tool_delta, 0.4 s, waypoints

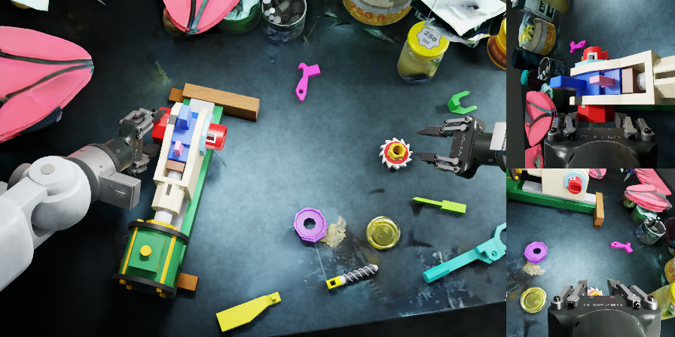R 266 1104 398, -56 76 33, 23 -24 94, 31. L -156 1153 446, 40 69 60, -16 70 -69, 56. Camera 1278, 0 95 31, 100 0 0

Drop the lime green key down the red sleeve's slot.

R337447503521512516499 L502501501499500500459
